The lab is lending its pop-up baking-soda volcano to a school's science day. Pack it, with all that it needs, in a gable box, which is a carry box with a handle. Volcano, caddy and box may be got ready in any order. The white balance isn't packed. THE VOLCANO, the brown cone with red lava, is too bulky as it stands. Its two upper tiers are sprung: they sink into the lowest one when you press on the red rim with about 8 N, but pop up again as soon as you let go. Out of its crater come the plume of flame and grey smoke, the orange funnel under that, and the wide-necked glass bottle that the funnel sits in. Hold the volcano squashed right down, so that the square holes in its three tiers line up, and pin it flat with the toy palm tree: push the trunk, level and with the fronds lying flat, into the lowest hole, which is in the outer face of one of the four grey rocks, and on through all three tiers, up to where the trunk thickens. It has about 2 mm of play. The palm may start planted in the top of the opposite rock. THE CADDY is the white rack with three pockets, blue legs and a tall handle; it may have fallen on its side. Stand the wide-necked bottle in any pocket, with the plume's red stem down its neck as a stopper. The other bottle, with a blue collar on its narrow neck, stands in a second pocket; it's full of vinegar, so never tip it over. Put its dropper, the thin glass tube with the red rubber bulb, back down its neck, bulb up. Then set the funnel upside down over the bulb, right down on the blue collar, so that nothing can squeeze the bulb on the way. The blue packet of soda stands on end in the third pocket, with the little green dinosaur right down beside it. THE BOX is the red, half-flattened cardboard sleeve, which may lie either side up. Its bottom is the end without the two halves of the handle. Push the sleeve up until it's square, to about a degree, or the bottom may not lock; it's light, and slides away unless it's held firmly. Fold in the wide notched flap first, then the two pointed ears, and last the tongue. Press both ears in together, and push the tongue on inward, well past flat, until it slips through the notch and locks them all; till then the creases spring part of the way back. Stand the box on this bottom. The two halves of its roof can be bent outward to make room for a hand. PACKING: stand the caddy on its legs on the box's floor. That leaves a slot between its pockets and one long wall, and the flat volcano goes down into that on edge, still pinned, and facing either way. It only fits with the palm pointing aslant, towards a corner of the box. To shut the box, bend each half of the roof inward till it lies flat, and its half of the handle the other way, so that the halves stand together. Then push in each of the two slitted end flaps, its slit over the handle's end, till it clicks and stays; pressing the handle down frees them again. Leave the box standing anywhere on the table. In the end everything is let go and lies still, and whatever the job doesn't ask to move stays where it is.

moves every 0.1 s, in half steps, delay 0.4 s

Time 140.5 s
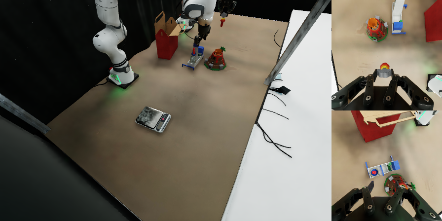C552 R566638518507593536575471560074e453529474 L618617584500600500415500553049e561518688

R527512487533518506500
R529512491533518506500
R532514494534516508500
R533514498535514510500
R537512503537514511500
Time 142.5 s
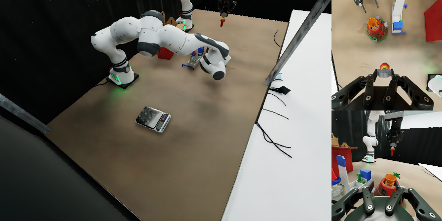C552 R596656513520516597598488482074e481582441 L618617584500600500415500553049e561518688

R513492502510500505500
R515504501513502506500
R513508502514502504500
R512500498511502503500
R508496499
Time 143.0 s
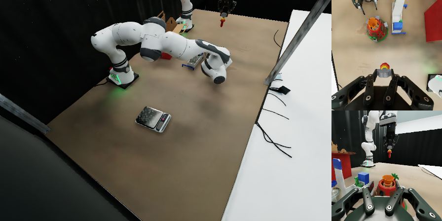C552 R599656513520507598598495480074e483589442 L618617584500600500415500553049e561518688

R504494501
R503492501
hold
hold
hold
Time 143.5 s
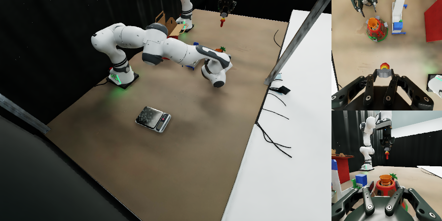C552 R601658514522500598598500478074e484596443 L618617584500600500415500553049e561518688

R505500522
R511502541
R512504536
R510502526
R507498517
R506500517
R507502521
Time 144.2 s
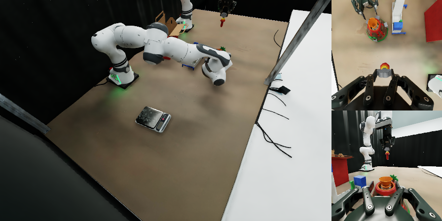C552 R602658519521500598598500479074e485596445 L618617584500600500415500553049e561518688

R505500515
R505500515
R505500509
R505500509
R505500509
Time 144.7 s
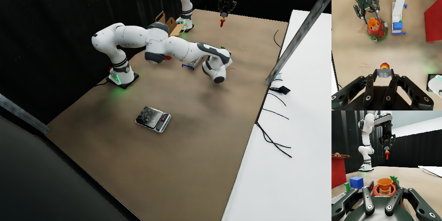C552 R603658524521500598598500479074e486597448 L618617584500600500415500553049e561518688

R505500515
R506502517
R505500509
hold
R501500497500500500460
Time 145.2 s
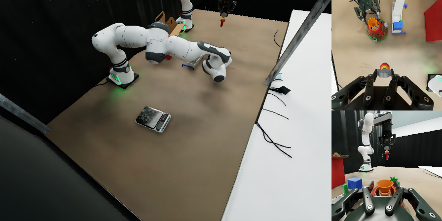C552 R604658527521500598598500479074e487598449 L618617584500600500415500553049e561518688

R500500500500500500460
R500500500500500500460
R500500500500500500460
R500500500500500500460
R500500500500500500460
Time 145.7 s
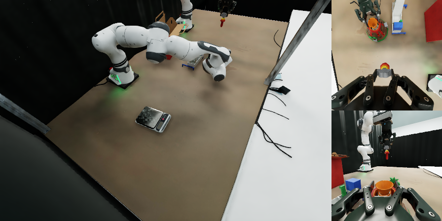C552 R605658529522500598598500478066e487598450 L618617584500600500415500553049e561518688

R500500500500500500460
hold
hold
hold
R500476500
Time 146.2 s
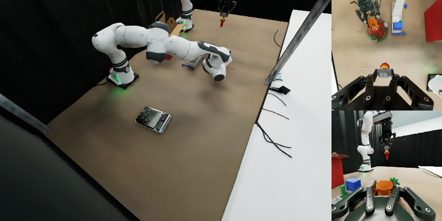C552 R605658529522500598598500478057e487597450 L618617584500600500415500553049e561518688

R500450500
R499434498
R497436499
R496444501
R496446501
R497466499510500545490
R499490498520500588490
R500508500521498598490
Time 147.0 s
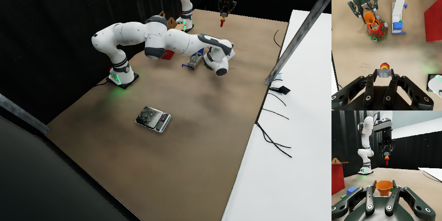C552 R605645529521500598598500479057e486589448 L618617584500600500415500553049e561518688

R501502502521498598490
R503496501519500599490
R500496500519500599490
R497498499521500598490
R499500498521500598490
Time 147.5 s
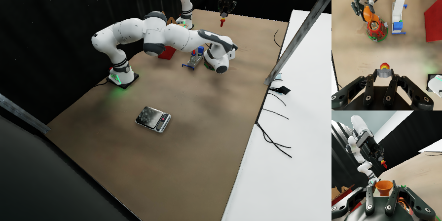C552 R605640529521499598578560483057e485585449 L618617584500600500415500553049e561518688

R499500498521500598490
R500496500521498598490
R500498500522498600490
R500500500520500601490
R500498500519500599490
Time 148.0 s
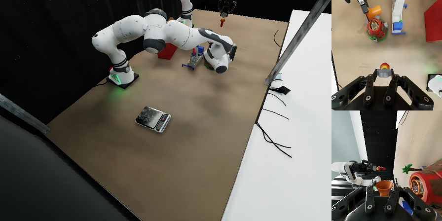C552 R605640529522500598495600501057e486582451 L618617584500600500415500553049e561518688

R500496500521500598490
R499496498521500598490
R499500498521500598490
R474494483511504555490
R450490470501512510490
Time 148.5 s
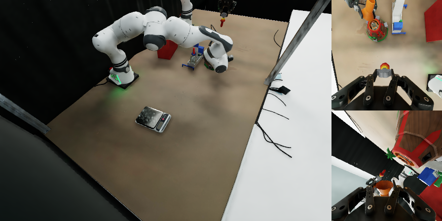C552 R604640529521500598421559517057e486580453 L618617584500600500415500553049e561518688

R433490456500516500490
R432490459502516499490
R441492467500516500490
R439494467500516500490
R438492463499516498490
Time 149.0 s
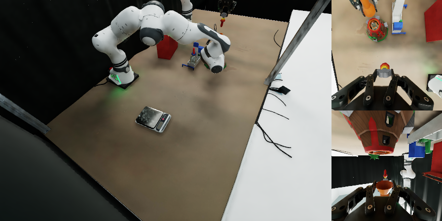C552 R598639525526500597403499526057e482571451 L618617584500600500415500553049e561518688

R439492461499516498490
R440494463500516500490
R440490465500516500490
R440490465500516500490
R438492465500516500490
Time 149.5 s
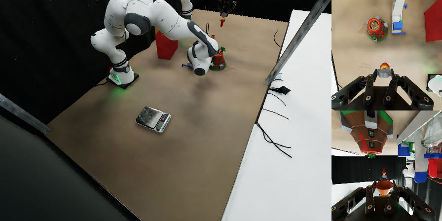C552 R583637515538500592408500538057e470555445 L618617584500600500415500553049e561518688

R442494477499516498490
R445494486499516498490
R448498502500516500490
R451502512500516500490
R455506525499516498490
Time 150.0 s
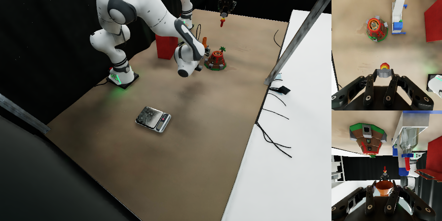C552 R567636506550500587413499550057e458543444 L618617584500600500415500553049e561518688

R460506532499516498490
R477504520500512500490
R485504518500510500490
R491504518499510498490
R487508519500510500490
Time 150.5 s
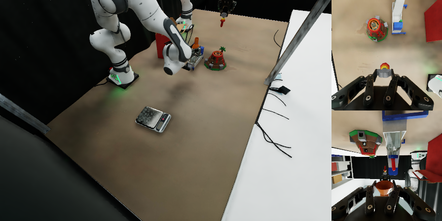C552 R554636510561500579421500561057e451535449 L618617584500600500415500553049e561518688

R499508515
R511506509
R513510513
R511510509
R511508503
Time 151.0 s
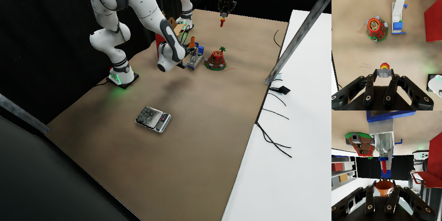C552 R550638516566499575425499566057e450533452 L618617584500600500415500553049e561518688

R513506502
R513508506
R513508506
R508506499
R505504496
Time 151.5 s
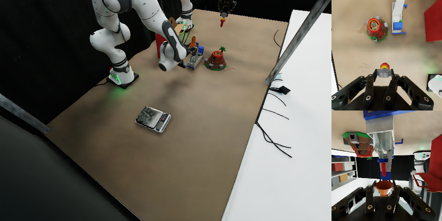C552 R552639519566499575425499566057e453535451 L618617584500600500415500553049e561518688

R502502493
R501502496
R501502496
R501502496
hold
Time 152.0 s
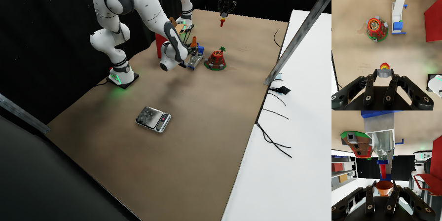C552 R554640521566499575425499566057e454536450 L618617584500600500415500553049e561518688

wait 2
R504512499
R506524500
R507532502
R506532500
R504528499
R504528499
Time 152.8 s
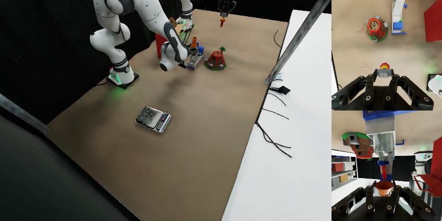C552 R554642521567500574426499567057e455537450 L618617584500600500415500553049e561518688

R503530501
R503532501
R502528499
R502524499
R502516499
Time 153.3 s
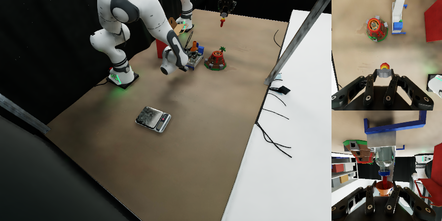C552 R555649521567500574426499567057e460543446 L618617584500600500415500553049e561518688

R503514501
R501512502
R502514499
R502514499
R502514499
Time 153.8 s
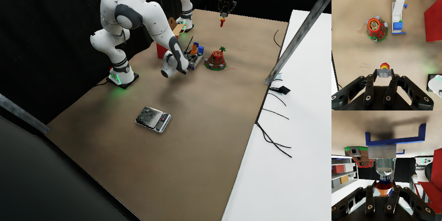C552 R555655520567500574426499567057e464548443 L618617584500600500415500553049e561518688

R501514502
R501512502
R502508499
hold
hold
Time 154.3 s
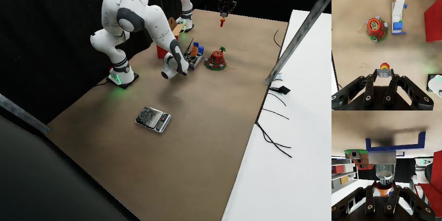C552 R555659521567500574426499567057e465551442 L618617584500600500415500553049e561518688

hold
hold
R500500500500500500515
R500500500500500500515
R500500500500500500515
R500500500500500500509
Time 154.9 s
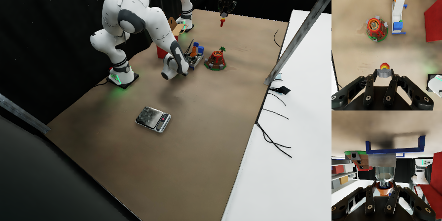C552 R555660521567500574426499567057e466552442 L618617584500600500415500553049e561518688

hold
hold
hold
hold
hold
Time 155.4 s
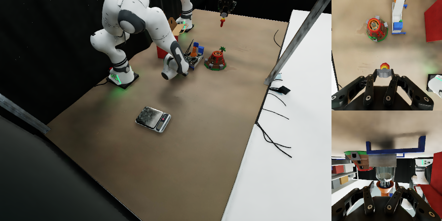C552 R555660521567500574426499567072e466552442 L618617584500600500415500553049e561518688

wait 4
R480496477
R461490456
R451484440
R458480446
R492476463488492508485
R521470468478484516485
R548460472469480521488
R551462477471480522500
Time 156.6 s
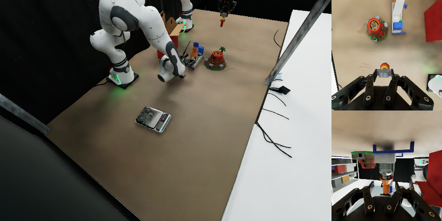C552 R548658512567500574426499567072e460547441 L618617584500600500415500553049e561518688

R547478483473482521500
R549482482475482521500
R551488496473484519500
R553492508470482518500
R552502519468482517500
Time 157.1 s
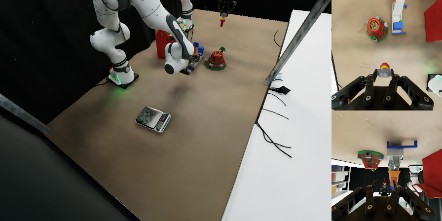C552 R554651504556523579418502558057e453534452 L618617584500600500415500553049e561518688

R555506522467482515500
R557514528469484514500
R557518532469484514500
R557518532469484514500
R557516532467484515500
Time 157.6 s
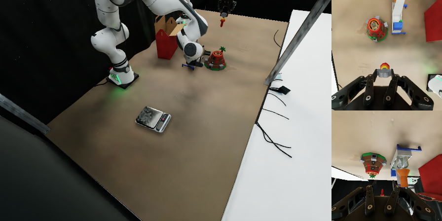C552 R567648504537552577410501543057e455533460 L618617584500600500415500553049e561518688

R554514531468484512500
R554512531470484510500
R553512529473486507500
R551512528470486505500
R530506515482492504500
